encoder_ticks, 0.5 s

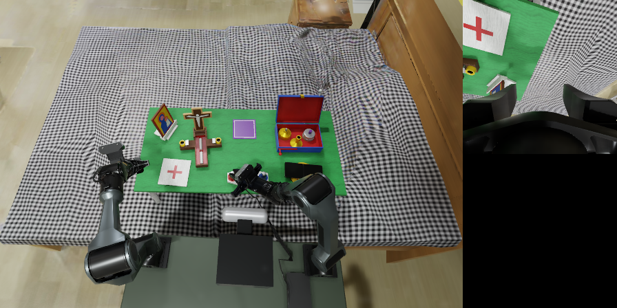R joints 39 118 -38 -18 -45 7, 320 21 329, 53 68 -50, -79 62 0, 16. L joints 20 68 -42 2 39 -1, 263 397 459, 49 18 -85, -34 94 0, 61. Camera -138 21 1347, 47 1 -88, 5 -100 2
2489,3385,1618,1848,1535,2133,16,2280,2822,1571,2071,2487,2039,61

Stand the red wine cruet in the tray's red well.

2489,3398,1616,1852,1522,2127,9,2280,2822,1571,2071,2487,2039,62
